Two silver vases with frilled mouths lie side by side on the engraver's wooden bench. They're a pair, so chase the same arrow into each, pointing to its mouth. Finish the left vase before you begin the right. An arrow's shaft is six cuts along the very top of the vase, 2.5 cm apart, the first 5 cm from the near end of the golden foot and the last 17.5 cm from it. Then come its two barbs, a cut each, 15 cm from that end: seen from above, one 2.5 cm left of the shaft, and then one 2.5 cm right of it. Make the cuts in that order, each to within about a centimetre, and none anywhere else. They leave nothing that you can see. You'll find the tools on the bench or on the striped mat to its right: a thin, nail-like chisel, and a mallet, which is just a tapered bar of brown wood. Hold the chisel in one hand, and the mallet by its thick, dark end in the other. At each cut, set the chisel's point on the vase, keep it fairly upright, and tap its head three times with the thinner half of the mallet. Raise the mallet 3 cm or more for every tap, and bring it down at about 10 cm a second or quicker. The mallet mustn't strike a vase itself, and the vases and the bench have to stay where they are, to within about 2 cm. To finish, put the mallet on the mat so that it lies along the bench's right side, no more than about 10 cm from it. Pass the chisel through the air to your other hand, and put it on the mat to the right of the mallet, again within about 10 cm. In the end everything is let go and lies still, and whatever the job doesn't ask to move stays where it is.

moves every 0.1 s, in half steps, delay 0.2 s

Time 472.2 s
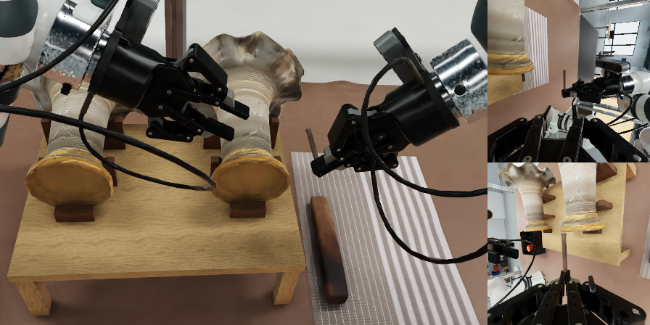C547 R542618357431572493571569511005e627530255 L512602359591541495541409506037e389538269

R583552539497502470495 L454490495502506504500
R566544537497504474495 L460492494
R567548543497504474494 L465494494
R568550550498504471494 L469498494
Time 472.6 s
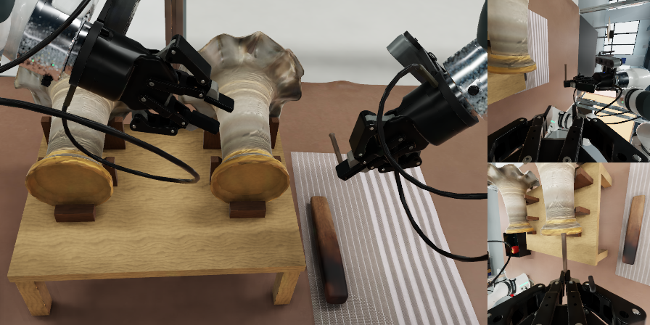C547 R553623360440580494579560512005e626530256 L507600360591541495541409505037e387536267

R576556556499504469495 L469498494
R561546553497504474494 L474500494
R558554553498504471494 L478502494
R560564552501504468494 L485506494
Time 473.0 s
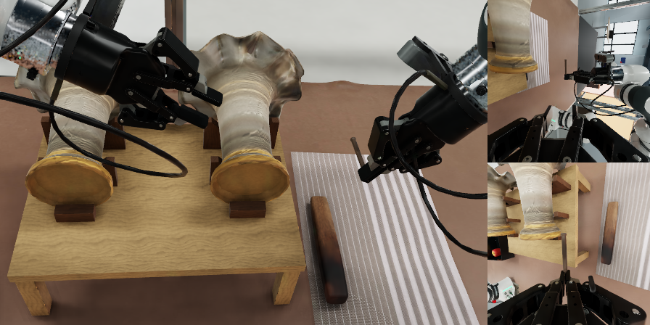C547 R562628364450586495585551512005e626530259 L504598360591541495541409505037e386535266

R564574554501504463494 L489506492
R546560543501504472494 L490508494
R537568539499504473494 L491504496
R535578535501504472494 L495502498
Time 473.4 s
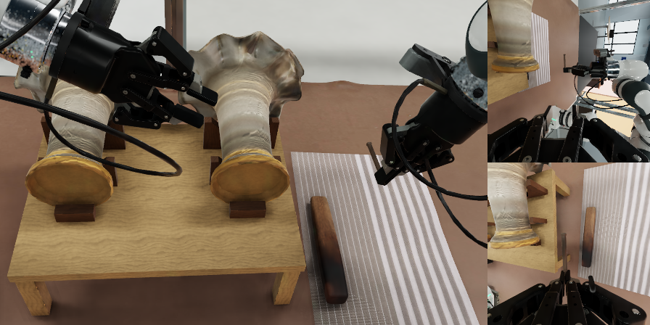C547 R571636369462592496592538512005e625530265 L503599359591541494542409504037e385535266

R538592536502504470494
R530578529503504476494
R524586523503504476494 L503500496
R523594517502504474494
